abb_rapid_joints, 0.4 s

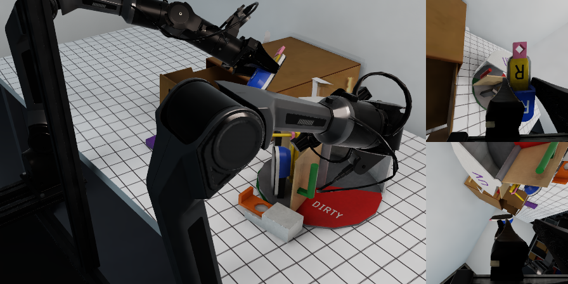R joints -6 83 -58 76 65 43, 343 -146 251, 42 81 -41, -85 19 -49, 46. L joints -30 91 -70 -38 17 -2, 414 55 252, 69 -52 -50, -16 -78 60, 45. Camera -207 -587 626, 51 68 -53, 80 -60 0
T_ROB_R: MoveAbsJ [-6.3,83.2,-57.6,76.0,64.8,43.4], vmax, fine, tool0;
T_ROB_R: g_MoveTo 46.3;
T_ROB_L: MoveAbsJ [-29.6,91.3,-70.3,-38.1,17.1,-2.5], vmax, fine, tool0;
T_ROB_L: g_MoveTo 45.2;

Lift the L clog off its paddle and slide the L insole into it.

T_ROB_R: MoveAbsJ [-3.6,84.8,-60.2,72.2,64.5,33.0], vmax, fine, tool0;
T_ROB_R: g_MoveTo 47.3;
T_ROB_L: MoveAbsJ [-19.4,89.2,-71.3,-32.4,32.1,7.7], vmax, fine, tool0;
T_ROB_L: g_MoveTo 0.0;
